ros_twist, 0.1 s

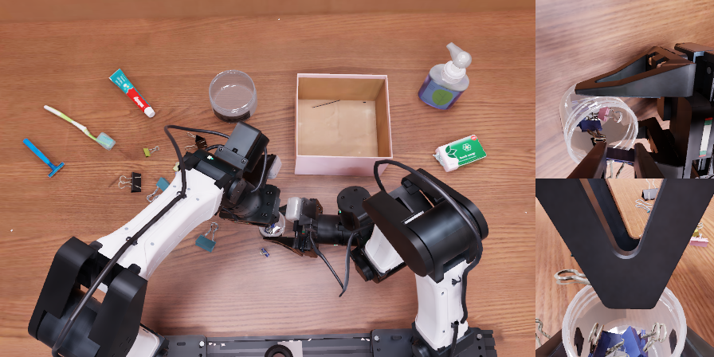R 235 21 31, 17 94 -30, 98 -18 -1, 50. L 238 28 87, -7 -43 -90, -23 -87 43, 17. Camera 25 32 908, 33 0 -94, -3 -100 -1

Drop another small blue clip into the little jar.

right_twist: {linear: {x: 0.000, y: 0.000, z: 0.000}, angular: {x: 0.00, y: 0.00, z: 0.00}}
right_gripper: {position: 0.045}
left_twist: {linear: {x: 0.000, y: 0.000, z: 0.000}, angular: {x: 0.00, y: 0.00, z: 0.00}}
left_gripper: {position: 0.011}
